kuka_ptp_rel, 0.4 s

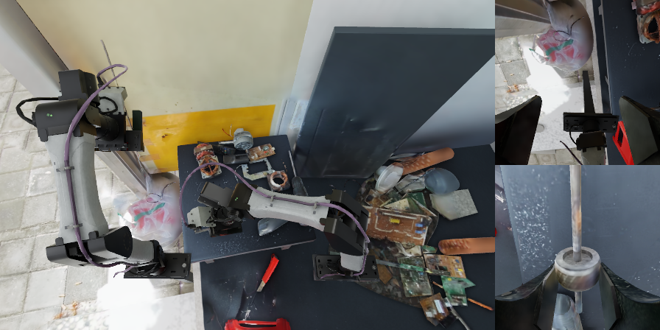R joints 71 112 86 -46 -11 -32, 124 81 411, -7 34 -94, 97 25 1, 43. L joints 12 85 110 -88 4 9, 269 358 654, 46 2 -89, 2 -100 -1, 87. Camera -92 32 1255, 46 -1 -89, 1 -100 2

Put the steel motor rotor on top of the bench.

R: PTP_REL {A1 -5.37, A2 8.03, A3 11.54, A4 -5.15, A5 -1.90, A6 -4.18}
R: GRIP(0.0)
